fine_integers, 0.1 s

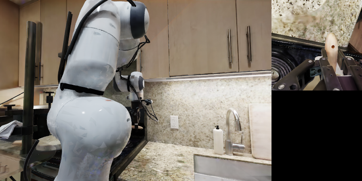R 432 377 256, 0 -1 -100, -73 -69 1, 23. Camera -81 -308 460, 60 80 3, 80 -60 -2
43206,37674,25624,28787,-12399,3,2307

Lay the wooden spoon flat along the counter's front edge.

43332,37454,25633,28812,-12401,-8,47
